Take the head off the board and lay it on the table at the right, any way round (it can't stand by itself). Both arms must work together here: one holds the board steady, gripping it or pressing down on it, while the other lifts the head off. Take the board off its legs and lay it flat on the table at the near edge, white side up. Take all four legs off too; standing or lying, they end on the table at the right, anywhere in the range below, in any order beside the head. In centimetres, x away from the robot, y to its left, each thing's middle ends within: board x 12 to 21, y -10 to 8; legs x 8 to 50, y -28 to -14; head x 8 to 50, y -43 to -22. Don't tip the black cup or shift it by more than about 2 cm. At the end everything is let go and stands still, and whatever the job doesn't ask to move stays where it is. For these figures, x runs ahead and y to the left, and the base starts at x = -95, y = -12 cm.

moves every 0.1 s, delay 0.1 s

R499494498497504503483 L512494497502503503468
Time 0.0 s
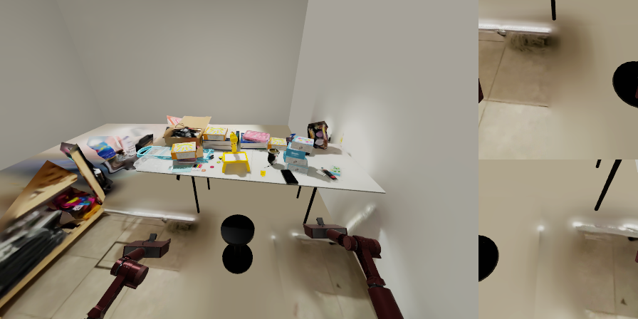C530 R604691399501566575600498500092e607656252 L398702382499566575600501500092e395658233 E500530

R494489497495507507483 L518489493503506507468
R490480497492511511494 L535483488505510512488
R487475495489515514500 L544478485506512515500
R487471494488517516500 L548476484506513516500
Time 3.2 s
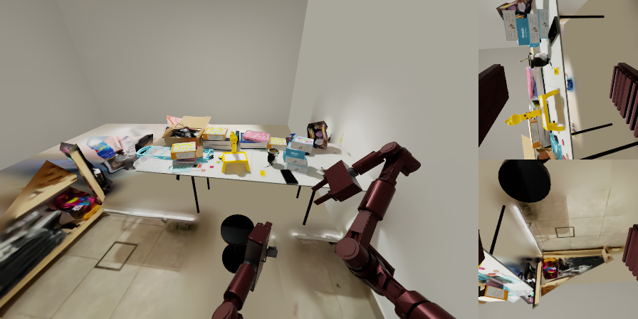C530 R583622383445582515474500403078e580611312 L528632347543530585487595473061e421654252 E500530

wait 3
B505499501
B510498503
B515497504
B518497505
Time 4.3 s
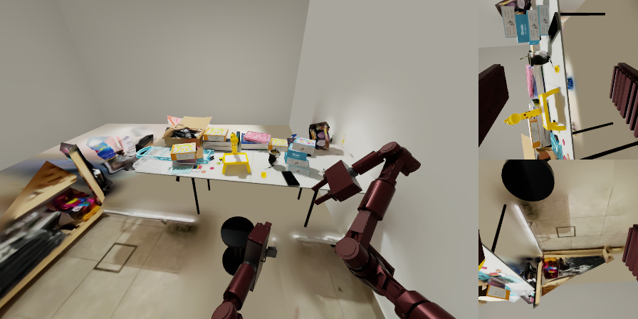C530 R583622388445582515474500403078e580610316 L528632351543530585487595473061e421654257 E500530

B519495506
B519495506
B519495506
B520495506
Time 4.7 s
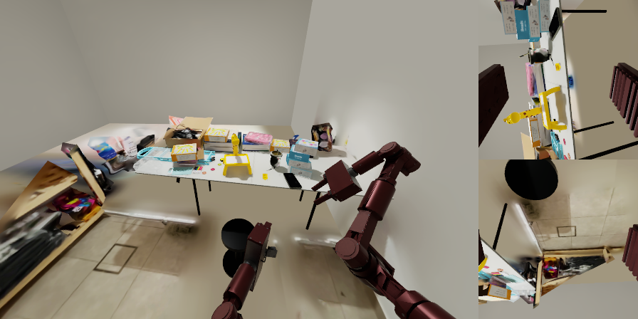C530 R581620384445582515474500403078e579609312 L526631347543530585487595473061e419652253 E500530

B520495506
B520495505
B519495505
B519495506
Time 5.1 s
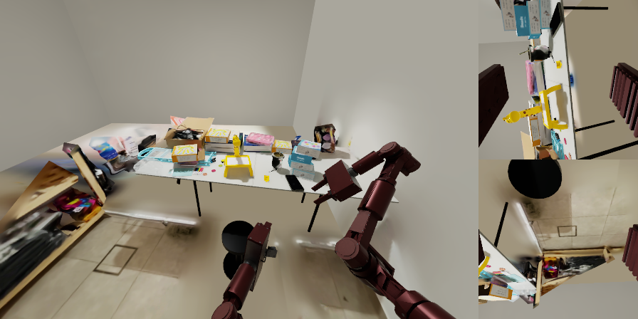C529 R582618384445582515474500403078e579606313 L527628348543530585487595473061e419649253 E500530

B519495506
B519495506
B520495506
B520495506
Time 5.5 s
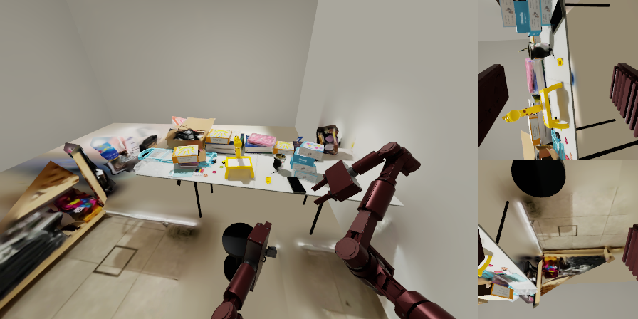C530 R582621383445582516473500404078e578610312 L526631347544530585486595473061e418653255 E500530

B520495506
B519495505
B519495506
B519495506
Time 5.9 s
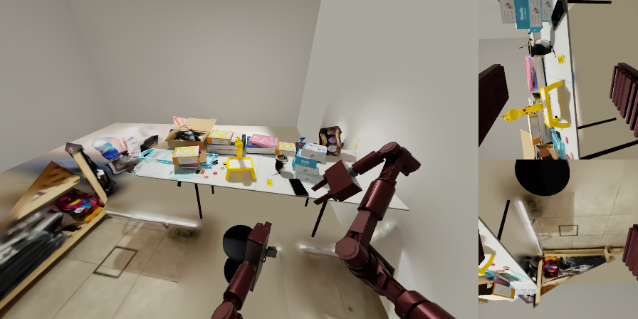C530 R582622383445582516473500404077e578610311 L526632347544530585486595473061e418653254 E500530

B519495506
B519495506
B519495505
B519495505
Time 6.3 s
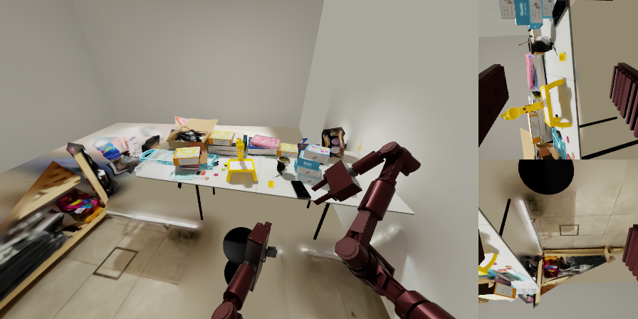C530 R582626384445582515474500404077e579615313 L526637348543530585487595473061e419658254 E500530

B520494505
B520494506
B520494506
B520495506
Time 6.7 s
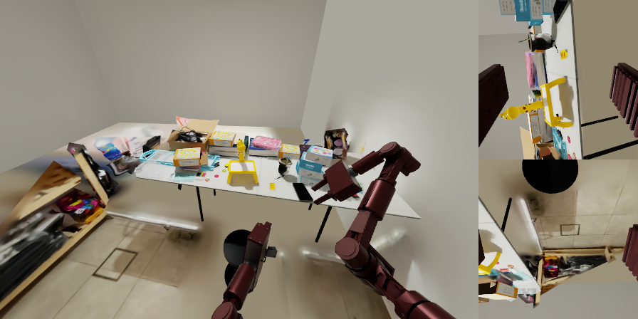C530 R583622384445582515474500403077e580611313 L528632348543530585487595473061e421654254 E500530

B519495506
B519495506
B519495506
B519495506
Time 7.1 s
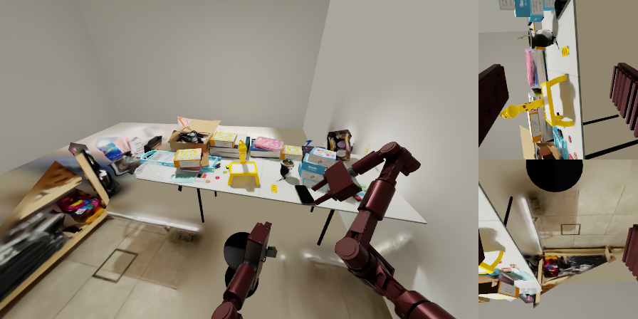C531 R583622383445582515474500403077e580611312 L528632347543530585487595473061e420654253 E500530

B519495506
B519495505
B519495505
B520495505
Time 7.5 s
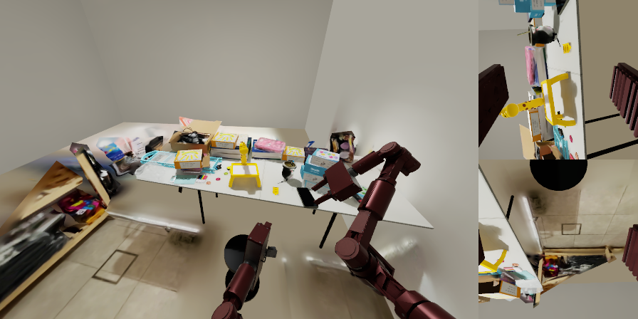C530 R582622384445582516473500404077e578611312 L526632348544530585486595473061e418654255 E500530

B520495506
B520495506
B519495506
B519495506
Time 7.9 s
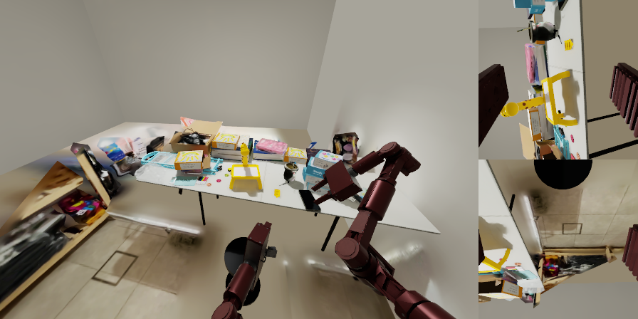C530 R584622386445582515474500403077e581610315 L528632350543530585487595473061e421653256 E500530

B519495506
B519495506
B519495506
B519495505
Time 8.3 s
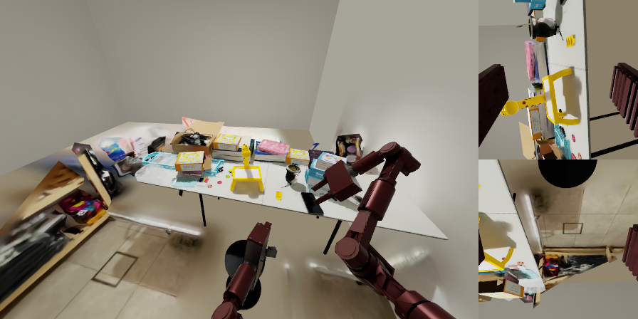C530 R582622382445582515474500404077e579611310 L527633346543530585487595473061e419654252 E500530

B519495505
B519495506
B520495506
B520494506
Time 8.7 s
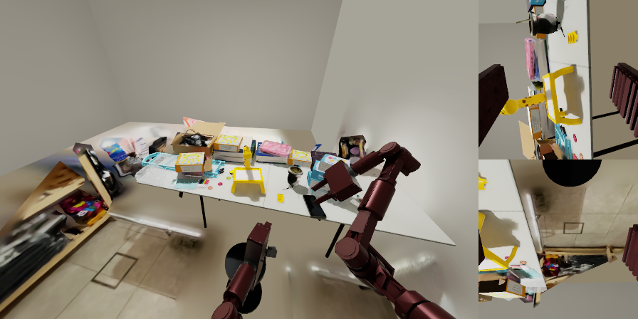C530 R583624384445582515474500403077e580612312 L528634348543530585487595473061e420656254 E500530

B520494506
B519494506
B519495506
B519495506
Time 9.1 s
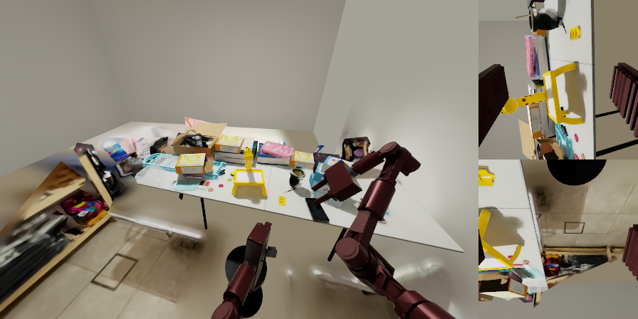C530 R578624381445582515474500403077e575613310 L523635345543530585487595473061e415656251 E500530

B519495505
B519495505
B519495505
B519495506
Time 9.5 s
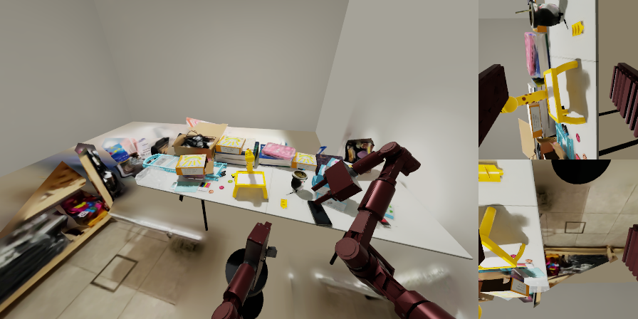C530 R580619382445582516473500404077e576608311 L524630346544530585486595473061e416651253 E500530

B519495506
B519495506
B519495506
B519495506
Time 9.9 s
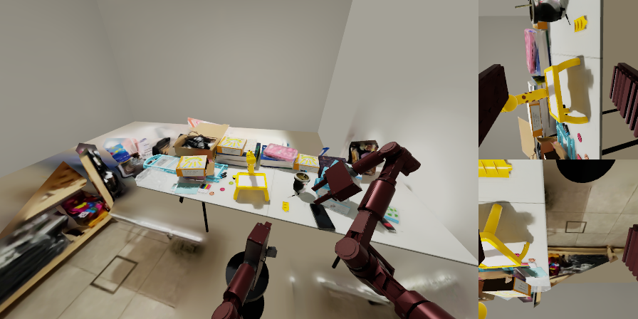C529 R583620385445582515474500404077e580609313 L527631349543530585487595473061e420652255 E500530

B520495506
B520495506
B520495506
B519495505
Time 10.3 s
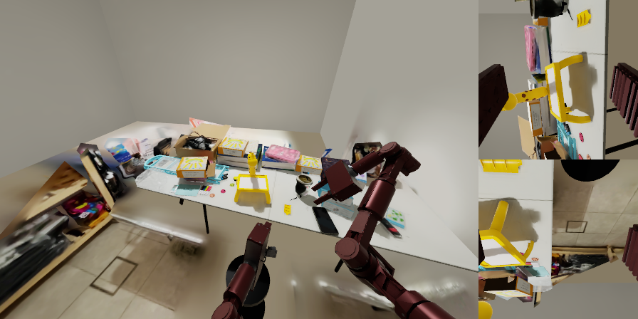C530 R584621384444582514475500403077e582609312 L529631346542530586487595473061e423652251 E500530

B519495505
B519495506
B519494506
B519494506
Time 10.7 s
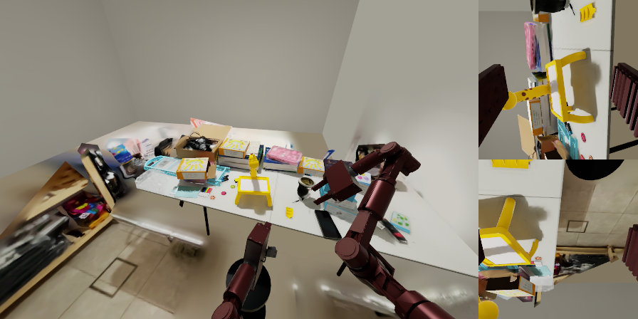C530 R585623385445582516473500404077e581611313 L529633349544530585486595473061e421654256 E500530

B519494506
B519495506
B519495505
B519495506
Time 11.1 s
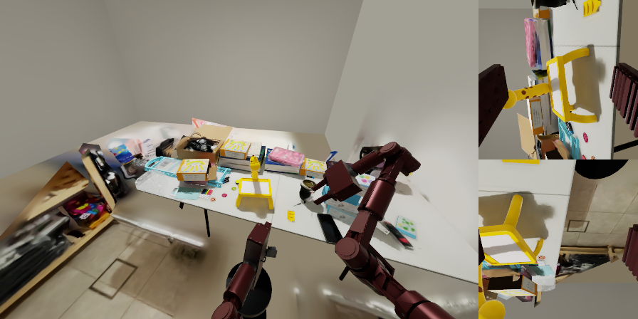C530 R581621384445582515474500403077e578609312 L526631347543530585487595473061e419652254 E500530

B519495506
B519495506
B519495506
B519495505
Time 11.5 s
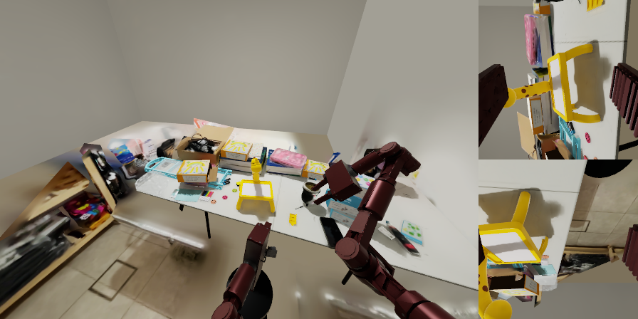C530 R581625382444582515475500403077e578614311 L525635346542530585487595473061e419657251 E500530

B520495506
B520495506
B520496506
B519496506
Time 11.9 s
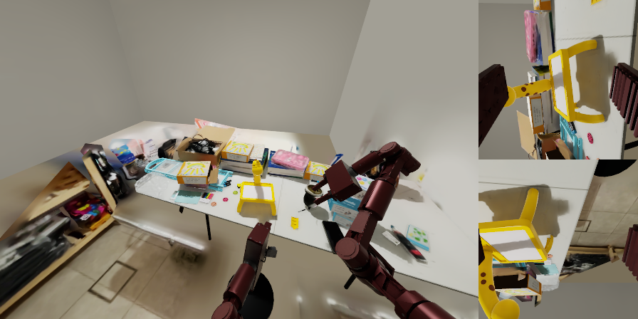C530 R580621384444582515475500403077e578609312 L525631347543530585487595473061e419652253 E500530

B519496506
B519496506
B519496505
B520496505
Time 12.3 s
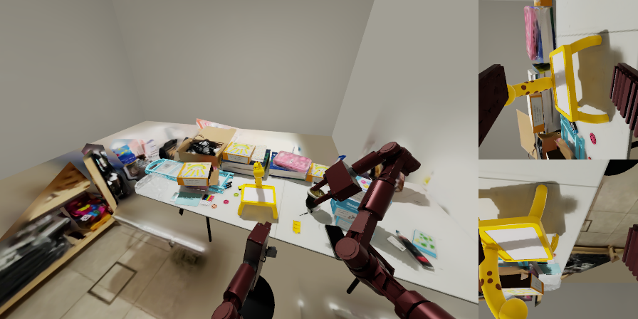C530 R582621384445582516473500404077e579609312 L527631348544530585486595473061e419652255 E500530

B520496506
B520497506
B520497506
B519497506
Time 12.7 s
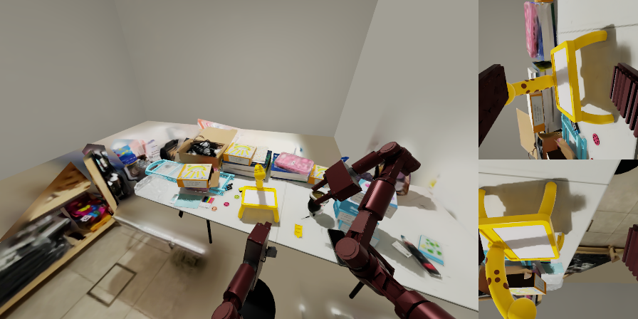C530 R581619382444582515474500403077e579608311 L526630345543530585487595473061e420651251 E500530

B519497506
B519497505
B520498505
B520498506
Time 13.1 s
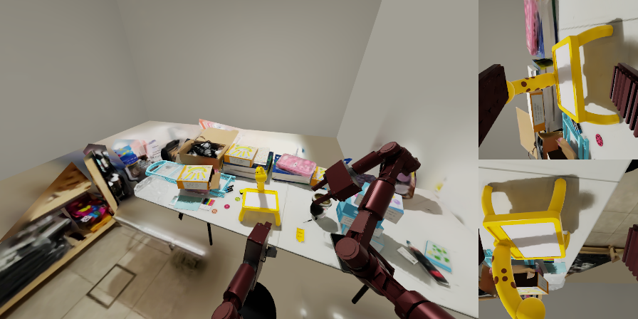C530 R582620386445582515474500403077e579608314 L527630349543530585487595473061e420652255 E500530

B520498506
B520498506
B520498506
B520498506
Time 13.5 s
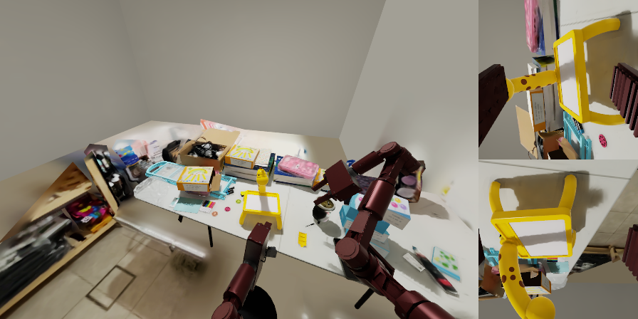C530 R582623384445582515474500403077e579611312 L527633347543530585487595473061e420654253 E500530

B520498506
B520497506
B520497505
B520497505
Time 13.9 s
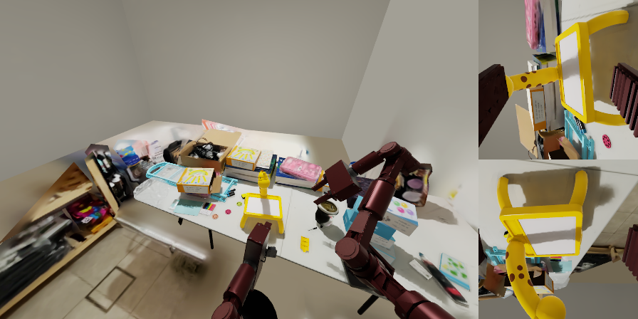C530 R582621384445582515474500404077e579609312 L527631347543530585487595473061e419652254 E500530

B520498506
B520498506
B520498506
B520498506
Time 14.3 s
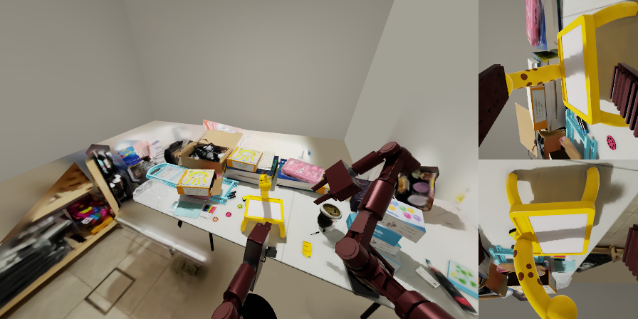C530 R583622384445582515474500403077e580610312 L528632347543530585487595473061e421653253 E500530

B520498506
B520498506
B515499504
B510499502
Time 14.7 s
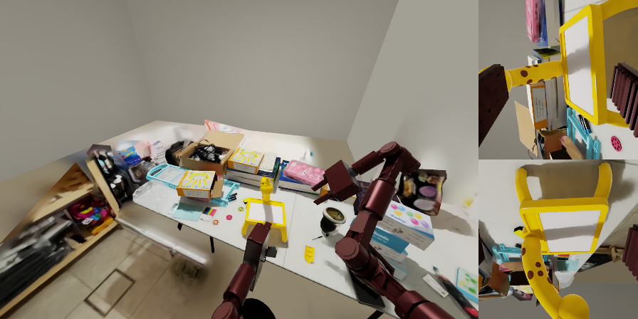C530 R581622383445582515474500403077e578610310 L525632346543530585487595473061e418653252 E500530

B505500501
hold
hold
hold
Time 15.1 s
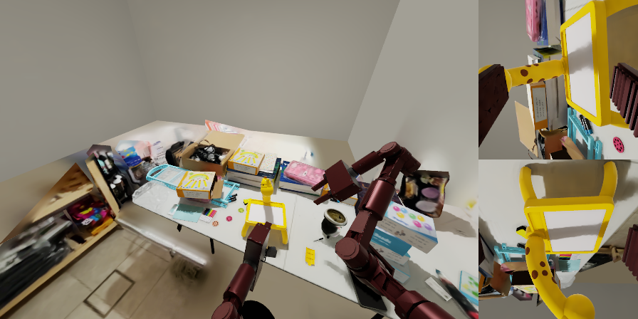C530 R582622387444582515474500403077e579610315 L527632350543530585487595473061e420653255 E500530

R488504507503499502500 L501508506503497499489
R475507514506497505500 L502515512506494498489
R459511521510496508500 L502526519509491497500
R447515528514496510500e483518484 L503534524512488496500e505497508
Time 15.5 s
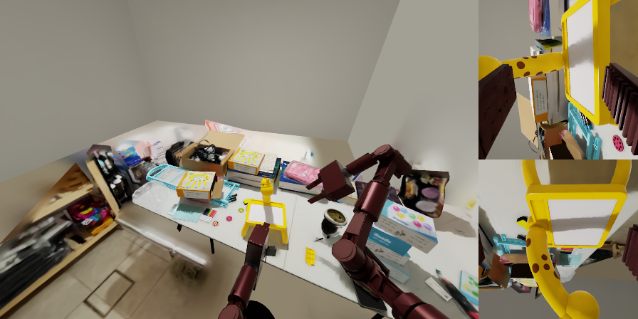C530 R572624393439576520477508403077e575612313 L526638356535522591493598479051e421653256 E500530

R444516528514495511500e486521482 L504534523512488498500e510494516
R447516527514495510500 L503528523512489498500
R462511520510497507500 L502521517508493499500
R475507511505498505500 L502514510505496500500
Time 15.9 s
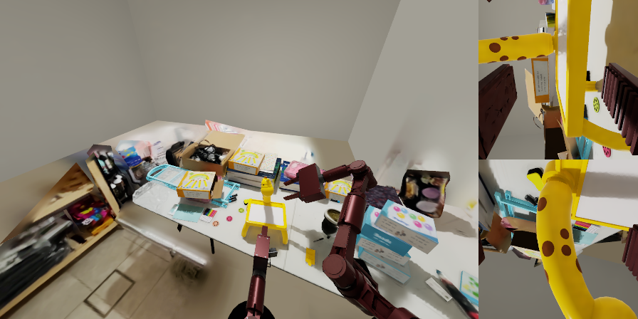C530 R550630403427562529482523404077e569618307 L528652364521507597498600493050e425651260 E500530

R487503505503499503500e506508496 L501505505503498499500
R497500501e509508498 Le500498506
R501502500
hold
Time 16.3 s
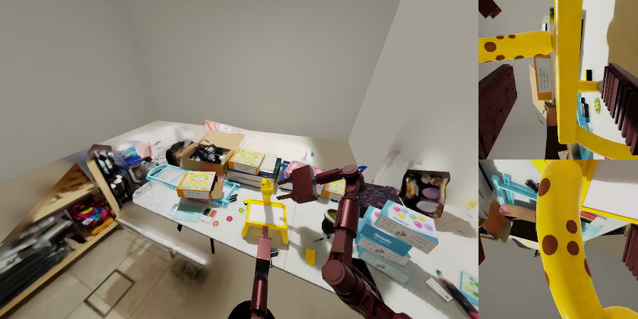C530 R547630405425559531482526405077e568620305 L529653365520504598500600496050e427650262 E500530

hold
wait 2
R495504502499500500500 L503501512
R490507505497499500500 L506501525
R486511507497499500500 L507500529500499500500
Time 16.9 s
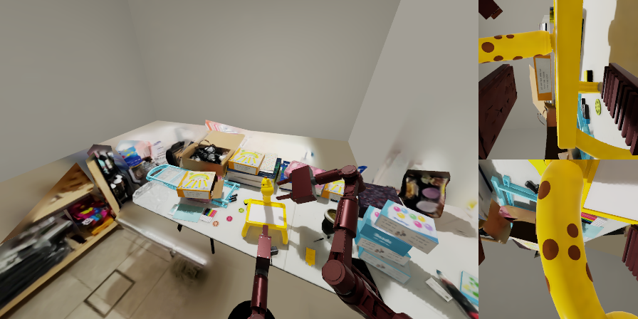C530 R545632406425560529482523404077e569620306 L529654371519504598499600496050e429648265 E500530

R483512508497500501500e508504500 L506501529
R483512506e509506499 L505499524e506488524
R486512505 L504499520e503488523
R487512505 L502499512500500500460
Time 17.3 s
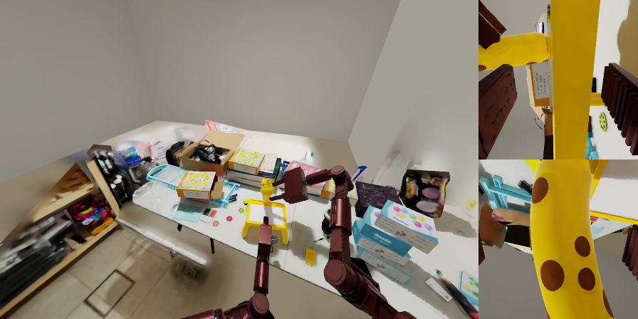C530 R539637409425560527482521404077e570620306 L532654381519504598500600496050e432644272 E500530

R486511505 L500499504500500500460
R489508503e506504499 L500499500500500500471
R493505502e509505500 L500500500500500500485
R496504501500500500460 L500500500500500500489e497496510
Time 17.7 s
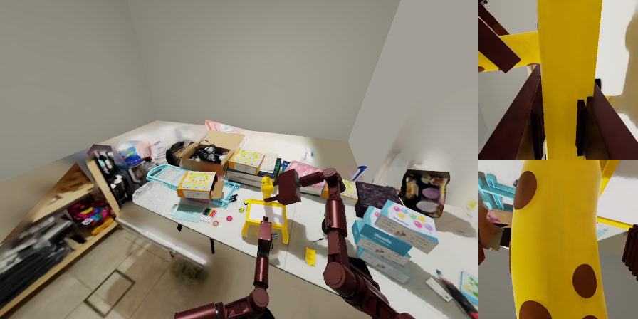C530 R534641410425560527482521404077e570621305 L531654382519504598499600496011e432643275 E500530

R499503501499500500460 L500500500500500500489e496495512
R499501500499500500460 L500500501500500500489
R500500500500500500460
R500500500500500500460
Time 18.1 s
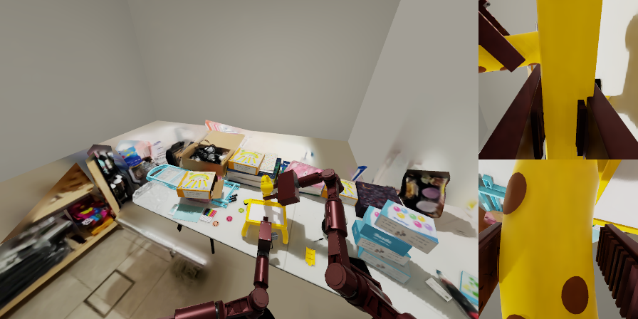C530 R533641410424560526482520404047e571621305 L531654383519504598499600496011e432642277 E500530

R500500500500500500460
R501490501
R500480501
R504471503502498497490
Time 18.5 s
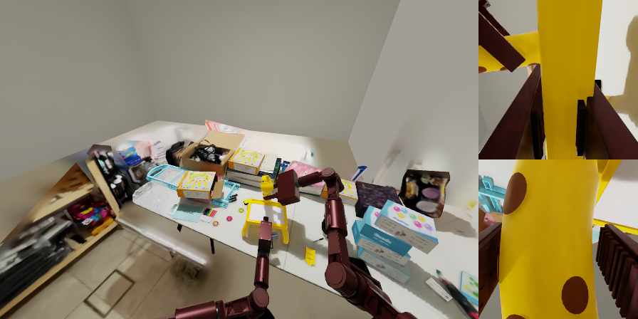C530 R533640410425561526483520403047e572620306 L532652382519504598500600496011e432642278 E500530

R507465505503496495490
R519482509509489488490e525484519 L499502500
R530508509513482482490e533487517
R537517510513482480490
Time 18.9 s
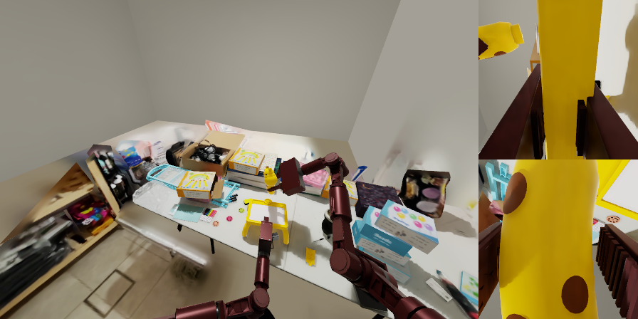C530 R539631413430568524498531405047e577614312 L532653382519504598499600496011e432642278 E500530

R535515510513482480490
R534516510513482479490
R533515510513482480490
R534515510513482480490
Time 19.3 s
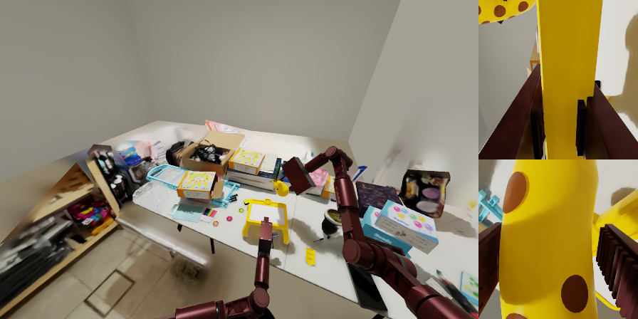C530 R553638417447582521536544418047e587610317 L532653382519504598499600496011e432642278 E500530

R534516510513482479490
R534517510513482479490
R534517510513482480490
R532517510513482480490
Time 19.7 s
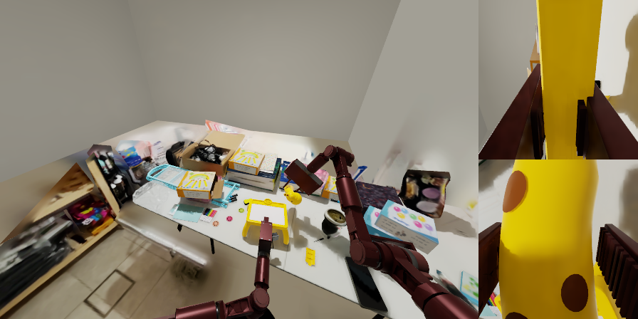C530 R569646422469591528573541446047e593612316 L532653382519504598499600496011e432642278 E500530

R529520510513482480490
R525524511513482479490
R520527511512482480490e501522485
R516531512513482480490e499525482
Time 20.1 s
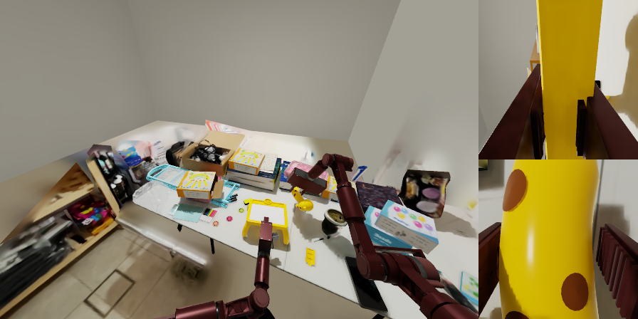C530 R580655427489591541595522477047e597620311 L532653382519504598499600496011e432642278 E500530

R513533513513482480490
R509530510510485484490
R507527508508489488490
R504523504504494493490
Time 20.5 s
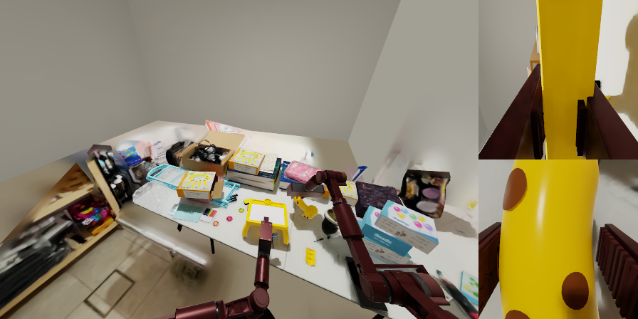C530 R585667432500584554600500501047e598628305 L532653382519504598499600496011e432642278 E500530

R501520500
R500510500
R500503499
hold
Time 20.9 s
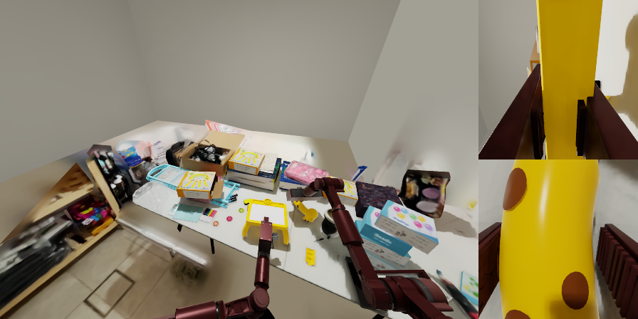C530 R585672432501584555600498502047e598630303 L532653382519504598499600496011e432642278 E500530

hold
hold
R500500500500500500522 L498487500500500498490
R500500500500500500522 L496474500500500496490
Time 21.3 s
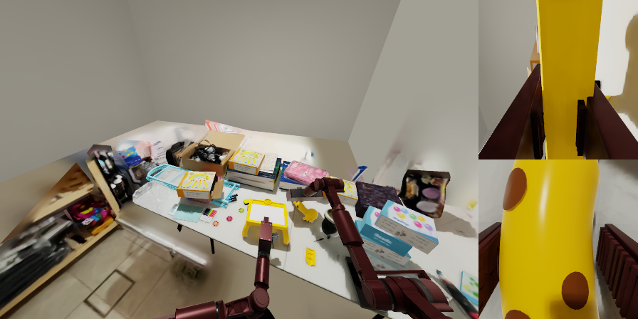C530 R585672432501584555600498502054e598630303 L532652382520505598501600495011e430642278 E500530

R500500500500500500515 L485476503499502485490
L474483506498503474490
R500488500 L470485507497504471490
R500475500 L471488507496504471490e463504503
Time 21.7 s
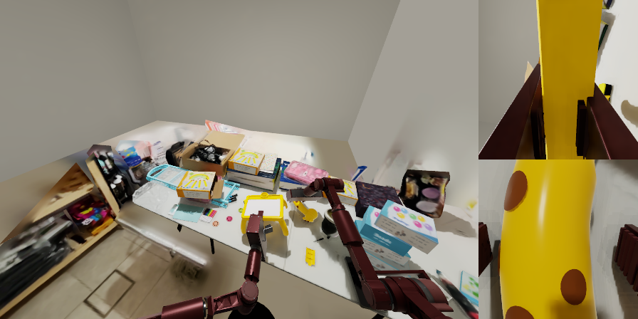C530 R585671432501584554600498503068e598629303 L522643384524501597534594491011e420644278 E500530

R496459496501497501486 L475490505494505471490e466503501
R494449491501495501486e495495504 L480492504493506472490
R485452478501490501495e495503496 L483496504491508472490
R475458466502484501500 L485498503491509473490
